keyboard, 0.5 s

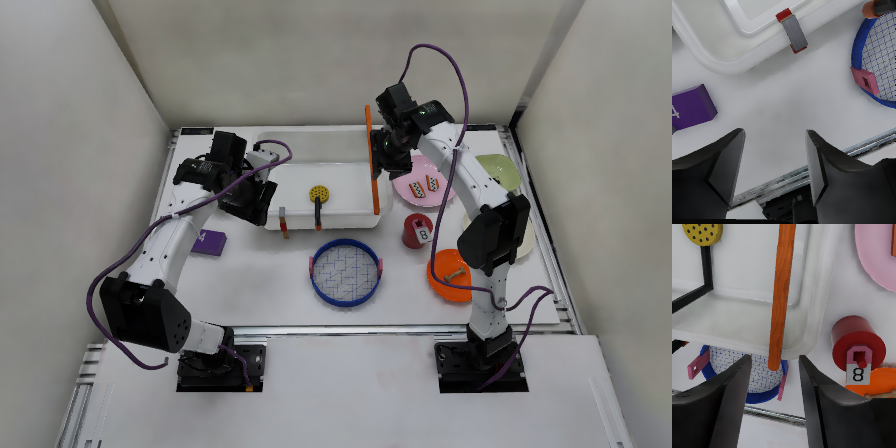R 116 743 599, -19 90 39, 98 14 13, 39. L -192 753 485, 24 89 40, 89 -4 -45, 50. Camera 959, 0 85 52, 100 0 0

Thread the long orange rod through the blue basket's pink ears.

R> a9 f16 w3 k2 e3 l4 L> d56 f21 s25 i2 e13 l1
